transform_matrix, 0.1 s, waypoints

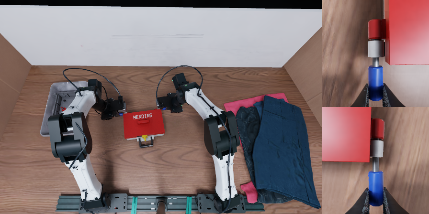R 450 -25 48, 8 44 -90, 97 19 18, 12. L 410 236 48, 6 -40 -91, -99 -14 0, 12. Camera 41 18 876, 45 -1 -89, 0 -100 1
right matrix: -0.250 0.965 0.077 0.450 0.878 0.192 0.438 -0.025 0.408 0.177 -0.896 0.048; gripper: 0.012
left matrix: 0.125 -0.990 0.059 0.410 -0.905 -0.139 -0.402 0.236 0.407 -0.003 -0.914 0.048; gripper: 0.012

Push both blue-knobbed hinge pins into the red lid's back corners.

right matrix: -0.238 0.968 0.084 0.448 0.882 0.179 0.435 -0.012 0.406 0.178 -0.897 0.047; gripper: 0.000
left matrix: 0.147 -0.988 0.054 0.405 -0.904 -0.156 -0.399 0.227 0.402 0.010 -0.915 0.048; gripper: 0.005
